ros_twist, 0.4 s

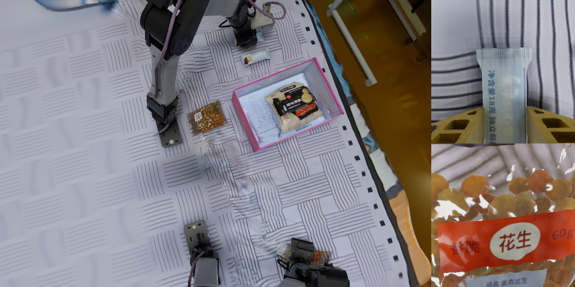R 284 -331 14, 25 -14 -96, -45 -89 1, 83. L 364 431 14, 40 -1 -92, 0 -100 0, 30. Camera 105 -24 804, 4 15 -99, 96 -28 0

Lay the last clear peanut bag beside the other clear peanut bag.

right_twist: {linear: {x: 0.000, y: 0.003, z: 0.053}, angular: {x: -0.07, y: -0.18, z: 0.01}}
right_gripper: {position: 0.078}
left_twist: {linear: {x: 0.000, y: 0.000, z: 0.000}, angular: {x: 0.00, y: 0.00, z: 0.00}}
left_gripper: {position: 0.026}
